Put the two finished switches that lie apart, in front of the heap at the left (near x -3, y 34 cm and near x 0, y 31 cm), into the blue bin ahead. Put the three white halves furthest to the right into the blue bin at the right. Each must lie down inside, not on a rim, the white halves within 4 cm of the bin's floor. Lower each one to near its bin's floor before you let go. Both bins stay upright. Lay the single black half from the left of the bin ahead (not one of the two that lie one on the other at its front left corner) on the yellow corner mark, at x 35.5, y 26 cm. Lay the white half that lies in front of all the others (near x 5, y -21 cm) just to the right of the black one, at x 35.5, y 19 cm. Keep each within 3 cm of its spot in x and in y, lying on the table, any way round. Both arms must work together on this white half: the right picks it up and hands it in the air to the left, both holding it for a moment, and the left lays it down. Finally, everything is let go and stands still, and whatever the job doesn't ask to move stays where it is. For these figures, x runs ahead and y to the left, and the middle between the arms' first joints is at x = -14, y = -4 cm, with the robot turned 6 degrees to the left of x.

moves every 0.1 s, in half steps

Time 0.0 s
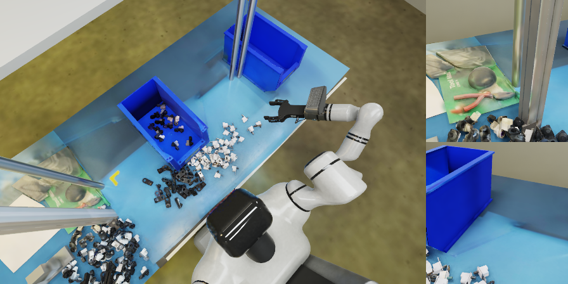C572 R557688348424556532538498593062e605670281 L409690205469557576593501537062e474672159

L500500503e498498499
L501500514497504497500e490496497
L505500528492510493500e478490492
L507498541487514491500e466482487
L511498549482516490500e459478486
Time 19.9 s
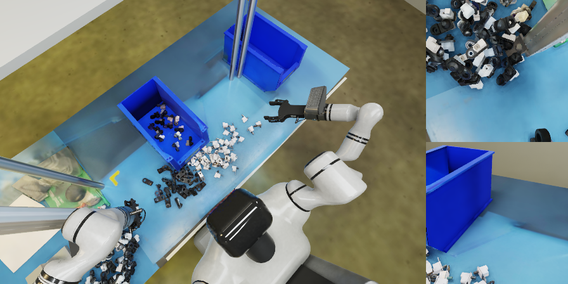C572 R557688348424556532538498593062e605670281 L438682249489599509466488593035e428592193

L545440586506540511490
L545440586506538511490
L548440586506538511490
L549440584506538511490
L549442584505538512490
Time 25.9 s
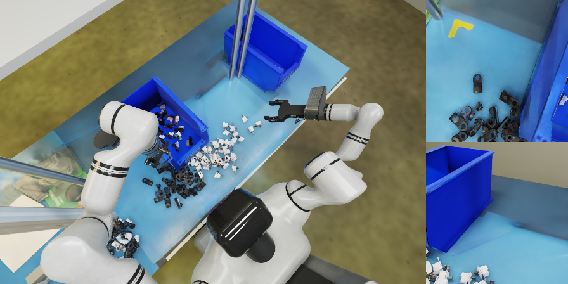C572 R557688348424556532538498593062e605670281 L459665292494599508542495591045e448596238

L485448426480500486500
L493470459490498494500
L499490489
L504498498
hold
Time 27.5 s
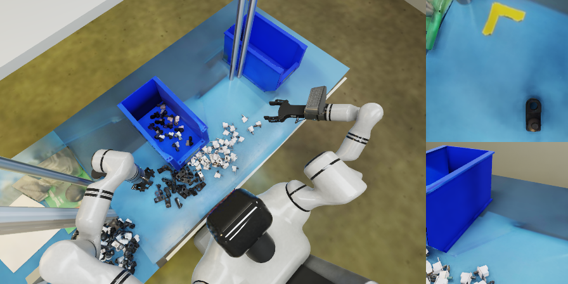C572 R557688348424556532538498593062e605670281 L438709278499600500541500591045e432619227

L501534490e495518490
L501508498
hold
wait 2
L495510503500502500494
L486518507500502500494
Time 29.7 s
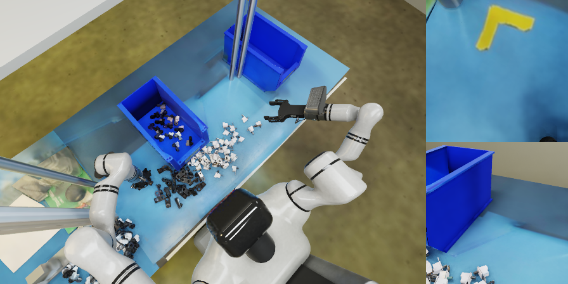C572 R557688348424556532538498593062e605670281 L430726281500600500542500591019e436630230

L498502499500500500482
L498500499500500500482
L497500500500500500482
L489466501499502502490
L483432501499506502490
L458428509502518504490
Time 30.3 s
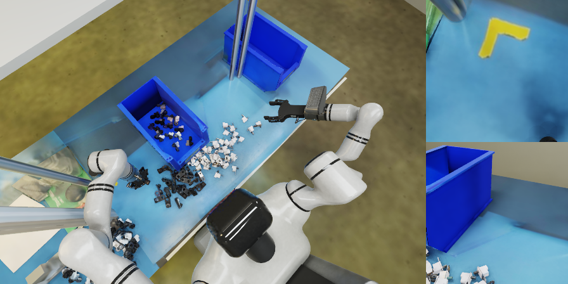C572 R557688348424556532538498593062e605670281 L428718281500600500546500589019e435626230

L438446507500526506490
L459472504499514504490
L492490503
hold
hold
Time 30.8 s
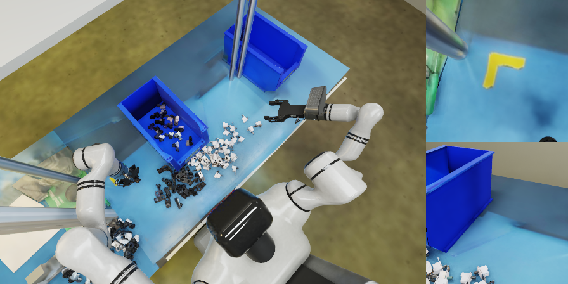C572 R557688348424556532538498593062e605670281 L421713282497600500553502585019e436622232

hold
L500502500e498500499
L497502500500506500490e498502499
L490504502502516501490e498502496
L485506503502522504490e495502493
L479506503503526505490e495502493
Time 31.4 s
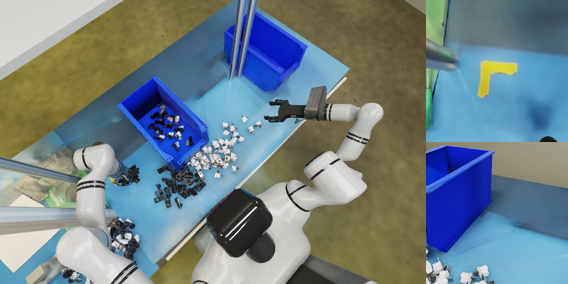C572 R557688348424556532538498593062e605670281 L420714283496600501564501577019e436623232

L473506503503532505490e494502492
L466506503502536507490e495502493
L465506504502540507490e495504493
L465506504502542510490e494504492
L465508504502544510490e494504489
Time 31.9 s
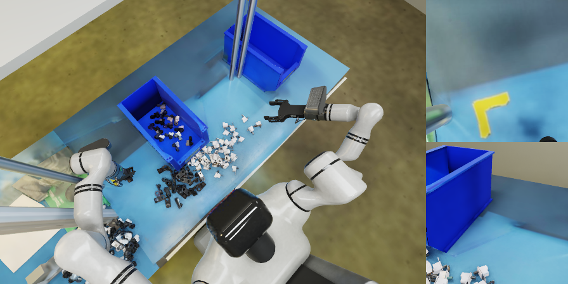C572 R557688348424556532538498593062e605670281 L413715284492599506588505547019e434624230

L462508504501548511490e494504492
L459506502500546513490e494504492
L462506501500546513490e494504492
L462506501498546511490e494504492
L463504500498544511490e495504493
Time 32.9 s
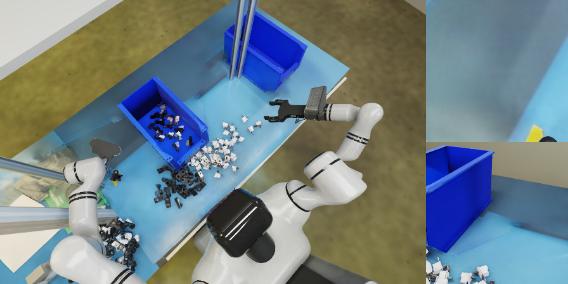C572 R557688348424556532538498593062e605670281 L398718286480597513594523474019e432625226

L486502498498518506490e500502497
L489500498499508504490e498500499
L491500498e500500500
L494498498
L496498499
L496500499
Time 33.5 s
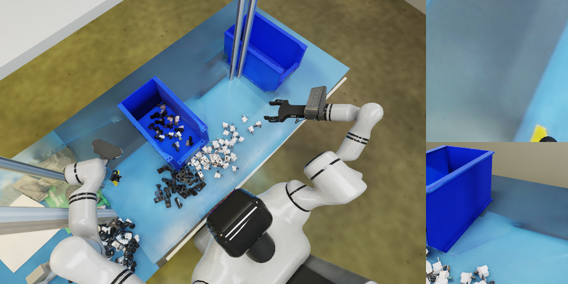C572 R557688348424556532538498593062e605670281 L396718286479597514591525466019e432625226

L496500499
hold
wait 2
L496512499
L493524499
L491530498
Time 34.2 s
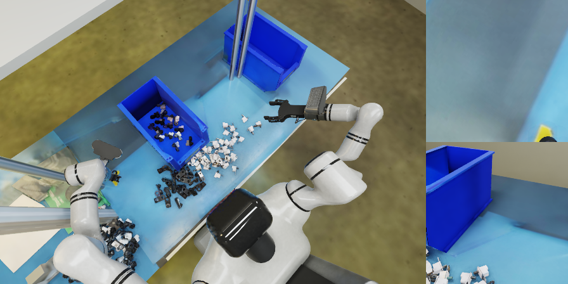C572 R557688348424556532538498593062e605670281 L395720286478597514591525466019e432627226

L493530499
L497526500
L503514500500500497514
L504504501500500497514
L503500500501500498512
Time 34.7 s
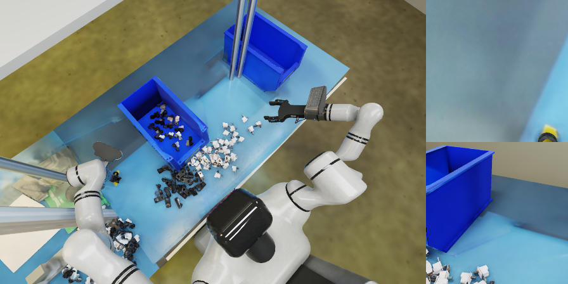C572 R557688348424556532538498593062e605670281 L393724285479597514591525466029e434630229

L504502501
hold
L496498499
L496498499
L514466493
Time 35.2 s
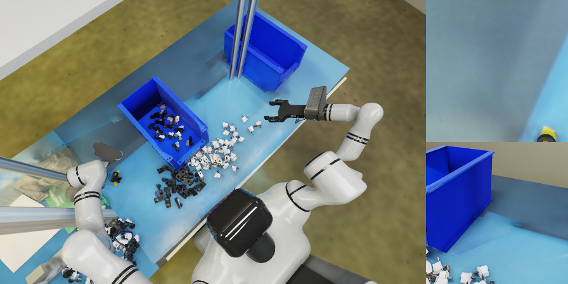C572 R557688348424556532538498593062e605670281 L395724286480597514591524465032e433629226

L532434488503500497500
L545424475509504492500
L563430464516506487500
L574434460517506486500
L572436462516506487500
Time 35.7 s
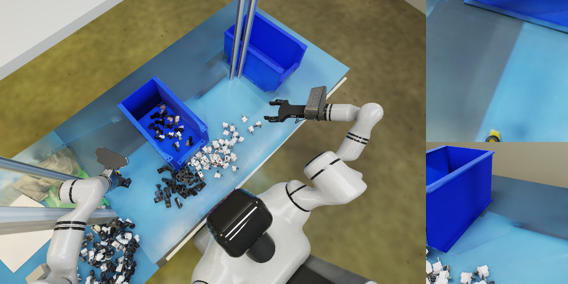C572 R557688348424556532538498593062e605670281 L414707281491596526590519462032e424617207

L577436466517506486500
L577438466517506486500
L566446470520508483530
L558454473521508481530
L546464474521508479519
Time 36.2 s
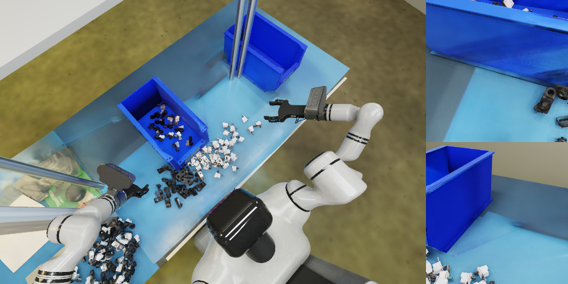C572 R557688348424556532538498593062e605670281 L434693275510590544589512455060e423612186

L544468480524510476500
L541472480525508474500
L545472478525510474500
L545472478523510473500
L548472481523510473500
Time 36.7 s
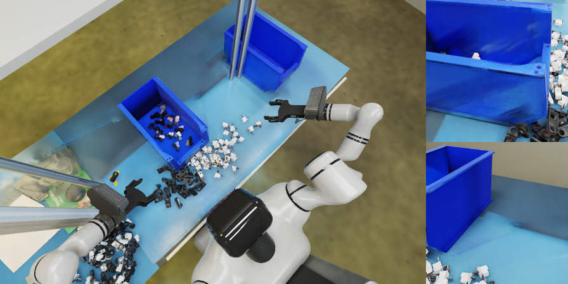C572 R557688348424556532538498593062e605670281 L445685271531574559585506447062e427618170

L551474481523510473500
L553472482523510473500
L553470482525512471500
L551468483525512471500
L553470485525512471500
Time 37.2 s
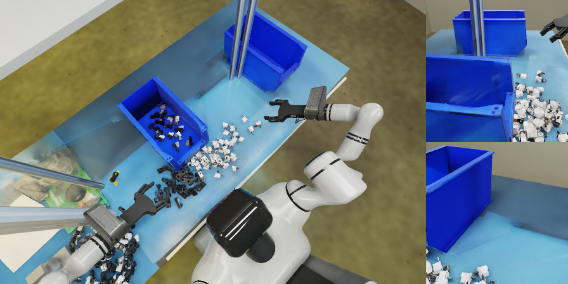C572 R557688348424556532538498593062e605670281 L459676267555547569578501437062e433633160

L553466485526512472500
L553466485526514472500
L551464486525514474500
L546468487522512477500
L539472489521510479500
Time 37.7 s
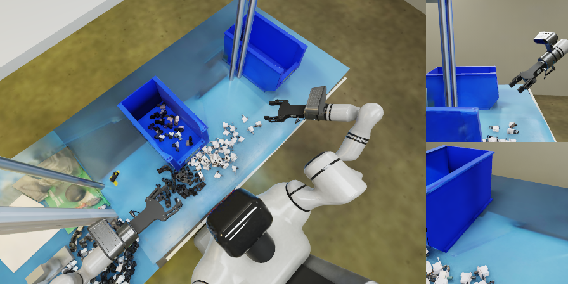C572 R557688348424556532538498593062e605670281 L471668263570519569570501428062e439646160

L521484494512504486500
L508494499502502494500
hold
hold
hold
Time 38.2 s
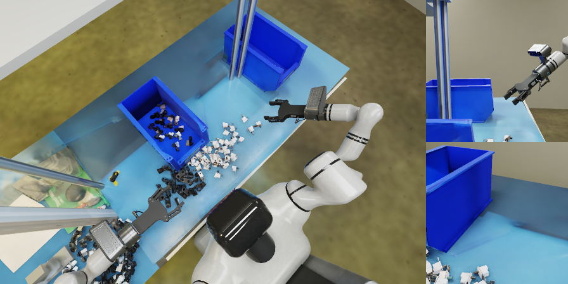C572 R557688348424556532538498593062e605670281 L473667263572514568569500427062e440649161

hold
R493504499498498499500e499500504
R474518493490492497500e496498520
R451536487481484492500e490496539
R435550478475476483500e485494558
R428560473472472474500e477490573
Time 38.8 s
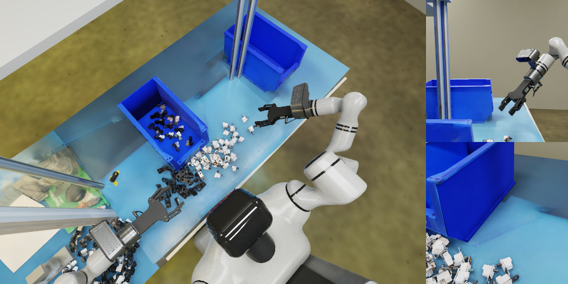C572 R548695345425564517529509595062e603670287 L473667263572514568569500427062e440649161

R435564471473470467500e469484582
R448562474477470456500e461478588
R469558484485474447500e456470588
R490548499494478445500e452464583
R508536515503484442500e450460576
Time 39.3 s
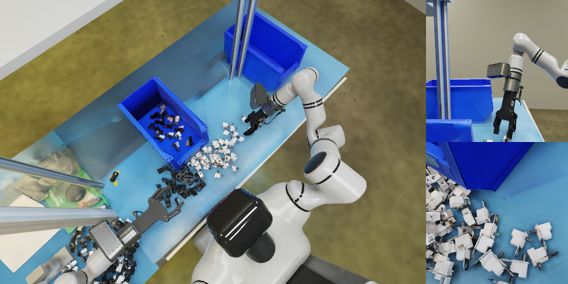C572 R538713339462592487513519597062e592663310 L473667263572514568569500427062e440649161

R518520531511488444500e448458569
R523504546516492451500e453458557
R524494549520496459500e461462545
R519488543518498470500e471470531
R512490529512500484500e482482518
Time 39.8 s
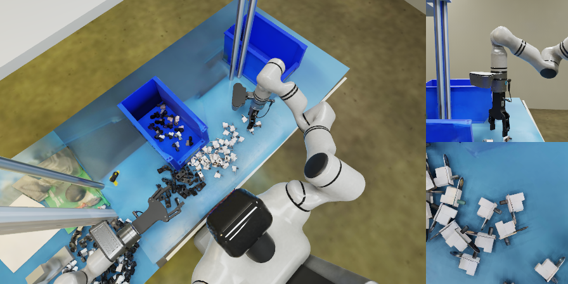C572 R543714348498600499513502599062e583654322 L473667263572514568569500427062e440649161

R507494514505500491500e493492508
R503498503
hold
hold
hold
R502500501500546500500
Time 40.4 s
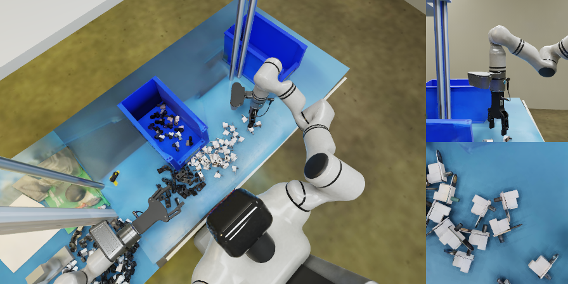C572 R544713349500600500520500598062e581653323 L473667263572514568569500427062e440649161

R502500501500590500500
R497502497499600502500
R495502496499602502500e497504497
R497502497500556500500e507496501
R500500500502508501500
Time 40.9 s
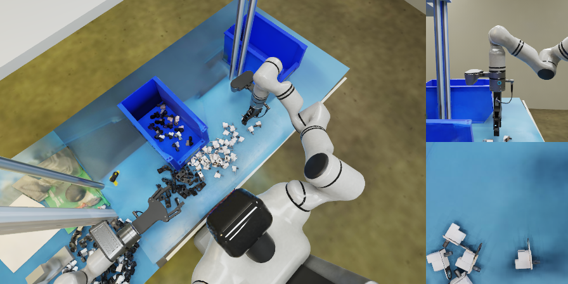C572 R544713349500600500579500561062e579655322 L473667263572514568569500427062e440649161

hold
hold
hold
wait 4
R498510506500498500492
R495520512500496500492
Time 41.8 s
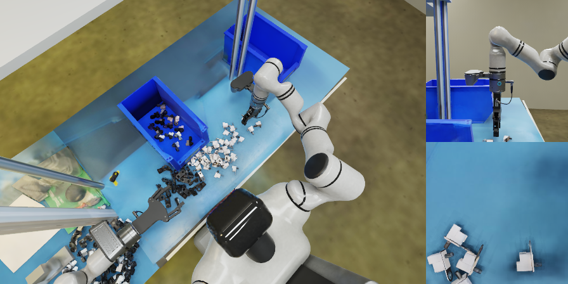C572 R543714350499600500578500562058e580655322 L473667263572514568569500427062e440649161

R495524515498494499494
R495524515e509486508
R493522515501494498500e512484508
R498522514
R498526511
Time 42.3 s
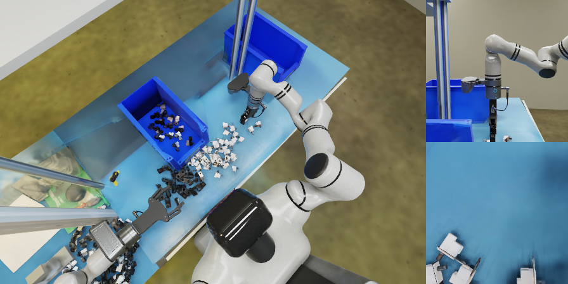C572 R542721353500600500576500565054e580654323 L473667263572514568569500427062e440649161

R497526510500498500500
R498526506
R498528506
R500518503501500498460
R501506498501500498460
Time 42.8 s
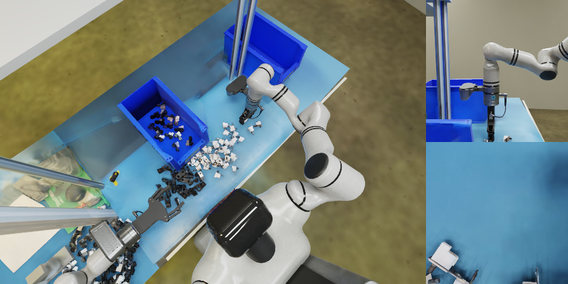C572 R541726355499600500575500566037e579656322 L473667263572514568569500427062e440649161

R503500500500500500460
R503502500498500499469
R503502500498500499469
R503500500500500497469
R511466502501500498490
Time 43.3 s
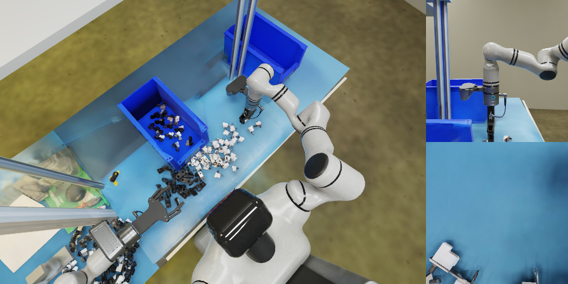C572 R541725354500600500575500566032e581655322 L473667263572514568569500427062e440649161

R520434504503500500490
R551426517513500503490
R581434522521500503490e593468487
R604442523523502501490e607464476
R600440528521502503490
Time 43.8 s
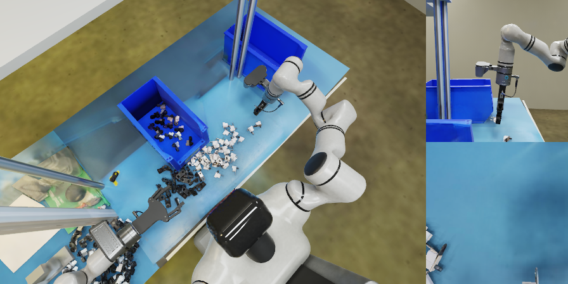C572 R554709358496599513574495567032e595649320 L473667263572514568569500427062e440649161

R597440531521502503490
R592440534521502503490
R590440540523502504490
R586438545523502504490e566466451
R582438549525502505490e555472452
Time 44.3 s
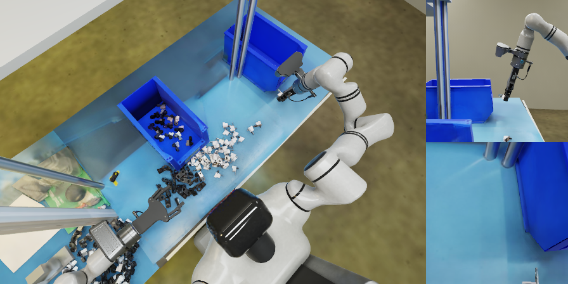C572 R577691369491593535575484564032e615642308 L473667263572514568569500427062e440649161

R578438557527502505490
R573440560526502507490
R569438564526502507490
R560444559522502505490
R551452551520502504490
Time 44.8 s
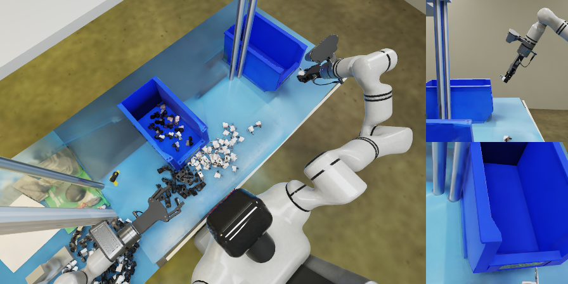C572 R594676385486582555576473559032e621639301 L473667263572514568569500427062e440649161

R528472529511500502490
R509494508
hold
hold
hold
R500502506502502501490e497502503
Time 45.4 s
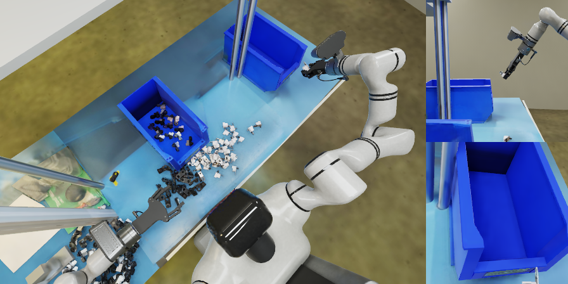C572 R597674387485580558576472558032e622638300 L473667263572514568569500427062e440649161

R496508523502502504490e492506509
R493518544502506507490e482514521
R489528565504508511490e474520530
R484542576504508511490e464524535
R483558581503508508490e458526540
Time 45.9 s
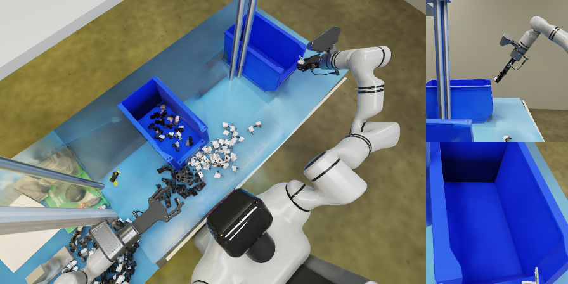C572 R595681402484578561582476552032e616642306 L473667263572514568569500427062e440649161

R478568581503506505490e449526544
R474580576499506502490e442524545
R468586568498502496490e440520546
R463584558499498492490e439518540
R462582544498498490490e440514536
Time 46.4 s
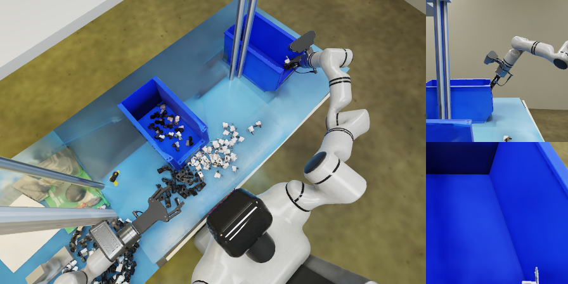C572 R591701418487579561583475550032e603648316 L473667263572514568569500427062e440649161

R463574534498496487490e444510531
R466558524498494487490e452506525
R473542516499494489490e464504517
R484524510500496494490e478502510
R492510503e490502505
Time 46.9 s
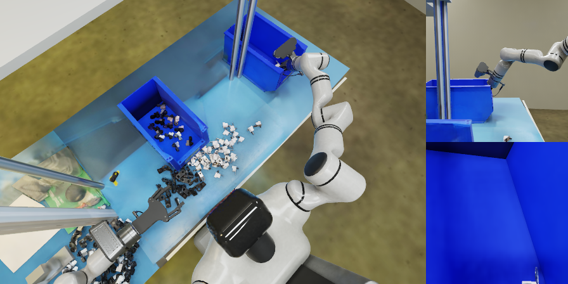C572 R585715423493581559578468553032e593649322 L473667263572514568569500427062e440649161

hold
hold
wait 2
R498510509
R498518514
R496520517
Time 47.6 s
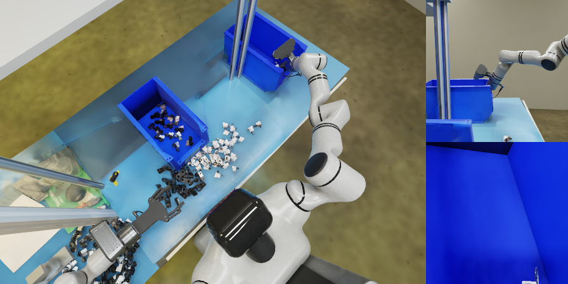C572 R585718425493581558578468554032e590648323 L473667263572514568569500427062e440649161

R495516522
R494514519
R492502512503500500514
R495496506502500501512
R500500500500500500510
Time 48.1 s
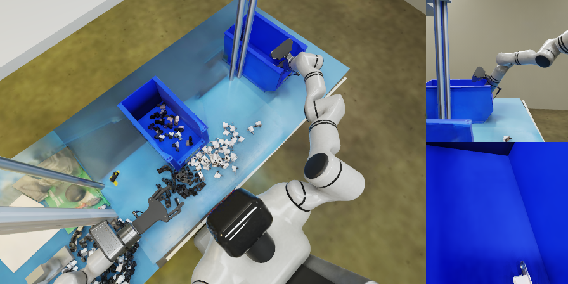C572 R584720428493580559578468553042e586645326 L473667263572514568569500427062e440649161

R503500500
hold
R504504495
R503502497
R508474481498492493500
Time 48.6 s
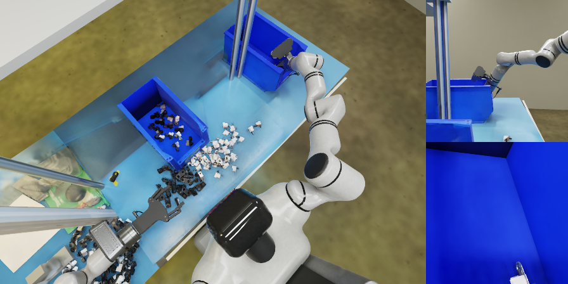C572 R583718428492580559578468554043e588646325 L473667263572514568569500427062e440649161

R513446466500484487500
R525430453500478482500
R531426442497478479500
R530414447500476479500
R527410447501476480500
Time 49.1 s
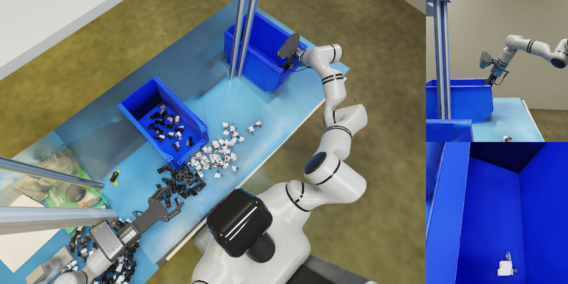C572 R586698417492580559559456568043e602645318 L473667263572514568569500427062e440649161

R525412443501476480500
R520412440501476480500
R507422430490476484511
R498428422482476487511
R485432419479476487507
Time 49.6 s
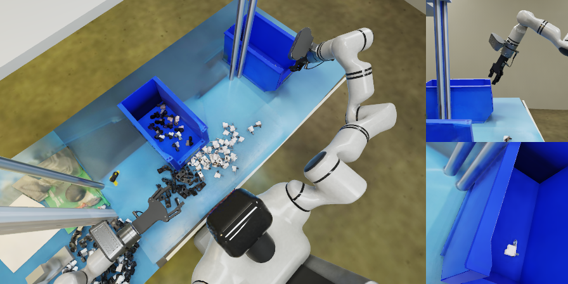C572 R587677399491585551536455582053e612634315 L473667263572514568569500427062e440649161

R481438415479478487500
R477444422481480489500
R481450431482480490500
R489470461491488495500
R499488489
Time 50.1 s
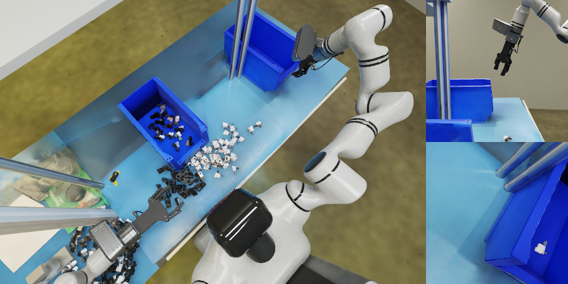C572 R582666384490592538521464591054e612623318 L473667263572514568569500427062e440649161

R503500497
R503502497
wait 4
R496528486493496496500e496510502
R477590456479488490500e488542505
R450658414466476484500e472578508
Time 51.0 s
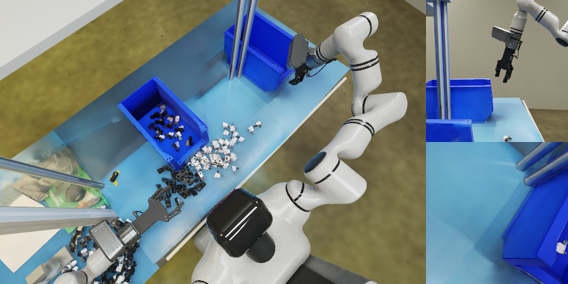C572 R580679378493595529513472595054e610628318 L473667263572514568569500427062e440649161

R424690377458462482500e459602504
R411680355458454485500e449604501
R413640365467456490500e449588495
R440584407478470495500e463556494
R473532461491488498500e483524498
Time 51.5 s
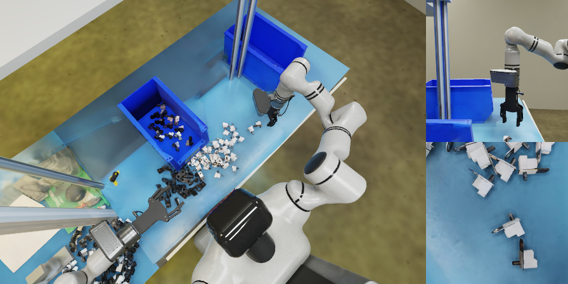C572 R563712350500600500481499598054e601647318 L473667263572514568569500427062e440649161

R494506495
hold
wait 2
R496512499
R490522499500502500500
R487522500
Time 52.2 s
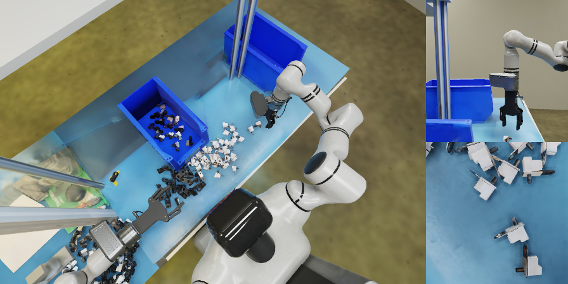C572 R562716349500600500481500598054e599649317 L473667263572514568569500427062e440649161

R487522500500504500500
R487526500e500502500
R484528500e500502500
R487524502502502501500
R489526501
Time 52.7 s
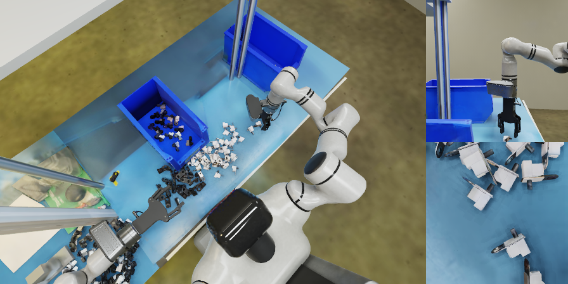C572 R558722349500600500483500598054e598651317 L473667263572514568569500427062e440649161

R493528499
R496526499
R498514499500502500460
R498504499499500502460
R500502500500500500460
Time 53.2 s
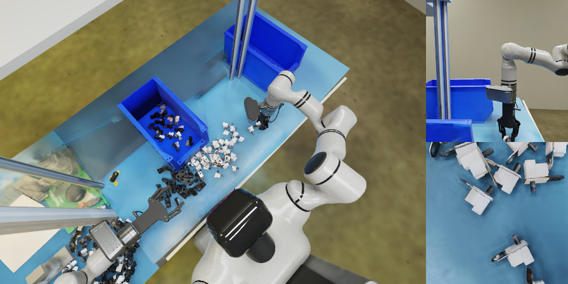C572 R558726348500600500483500599032e597653316 L473667263572514568569500427062e440649161

R500500500500500500469
R500500500500500500469
R500500500500500500469
R505470504502502501490
R508438509500504503490
R520436525508516509490
